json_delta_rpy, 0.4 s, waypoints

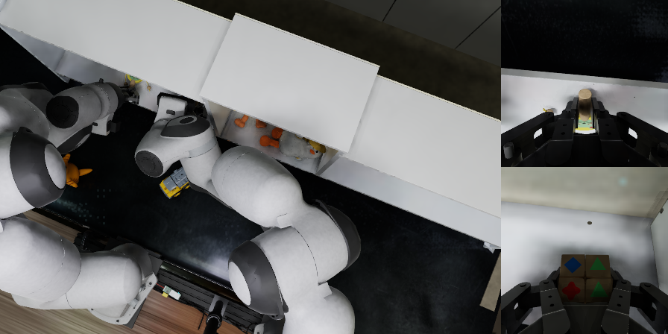R 502 267 123, 69 13 -71, 19 -98 0, 48. L 463 450 117, 50 7 -87, -14 99 0, 14. Camera 221 -42 1197, 16 7 -98, 40 -92 0

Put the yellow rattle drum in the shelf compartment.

{"right": {"position": {"x": -2.3, "y": -2.1, "z": -3.0}, "grip": 1.00}, "left": {"position": {"x": -0.7, "y": 0.2, "z": -2.7}, "rotation": {"roll": 0.0, "pitch": -0.1, "yaw": 0.1}, "grip": 0.50}}
